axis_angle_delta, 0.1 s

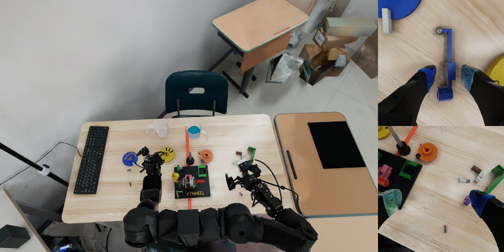R 261 -224 199, 68 30 -67, 41 -91 0, 91. L 386 210 16, 31 26 -91, 65 -76 1, 33. Camera -87 -10 1242, 50 0 -87, -3 -100 -2

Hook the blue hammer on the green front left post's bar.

right position: 0.0 0.0 0.0; rotation: -0.80 0.42 0.43 0.1; gripper: 9.2
left position: -0.4 -0.2 0.2; rotation: 0.67 -0.73 0.11 0.1; gripper: 3.8
